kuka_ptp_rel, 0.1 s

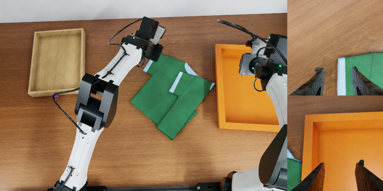R joints -16 94 66 -23 -5 -6, 422 -352 165, 62 -8 -78, -14 -99 -1, 34. L joints -27 147 123 -34 2 4, 555 -28 48, 47 -26 -84, -50 -87 0, 39. Camera 15 10 903, 37 1 -93, -3 -100 -2

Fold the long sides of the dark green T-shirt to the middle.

R: GRIP(34.9)
L: PTP_REL {A1 0.08, A2 0.31, A3 -0.10, A4 0.28, A5 0.18, A6 -0.04}
L: GRIP(38.3)
